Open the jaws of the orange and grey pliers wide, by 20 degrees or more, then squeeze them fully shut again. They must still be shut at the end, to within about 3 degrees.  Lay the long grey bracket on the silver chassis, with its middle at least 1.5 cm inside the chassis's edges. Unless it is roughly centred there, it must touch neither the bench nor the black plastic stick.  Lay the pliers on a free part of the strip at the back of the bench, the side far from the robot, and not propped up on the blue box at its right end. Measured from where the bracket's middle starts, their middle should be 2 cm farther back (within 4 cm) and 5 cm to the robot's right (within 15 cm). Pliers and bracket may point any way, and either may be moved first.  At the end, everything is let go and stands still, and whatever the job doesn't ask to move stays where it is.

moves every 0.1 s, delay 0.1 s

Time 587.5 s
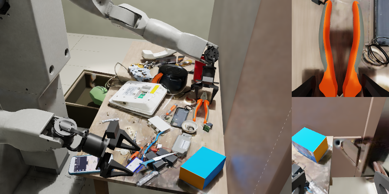C536 R497651380593534484482503402089e341643416 L569686493486581443403500525060e475616553

L498503502
L498503502
L498503502
L498502502
L499501501
hold
L499495502
L500489504
L500477506
L500468512
L498458516
L495453517
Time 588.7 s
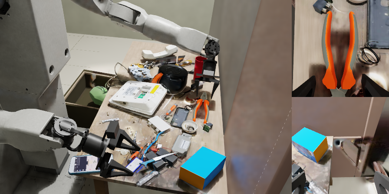C536 R497651380593534484482503402089e341643416 L568675495485581443403500525060e474614558

L493454516
L492458516
L492470512
L493479510
L495490506
